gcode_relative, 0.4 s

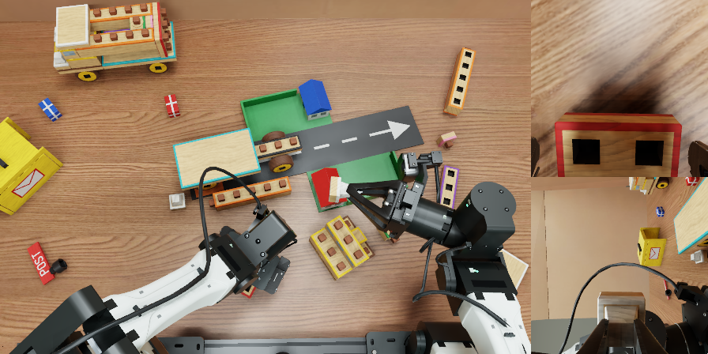R 239 -104 244, 42 90 -8, -4 -7 -100, 17. L 180 57 25, 23 -11 -97, -50 -87 -2, 92. Camera 31 40 899, 34 -1 -94, -2 -100 0

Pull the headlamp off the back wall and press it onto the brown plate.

T1 G91 G1 X2.5 Y-2.9 Z-9.5 A-8.1 B-7.0 C0.0 S0.0
T2 G91 G1 X-3.8 Y2.0 Z14.2 A0.2 B0.2 C0.0 S93.6
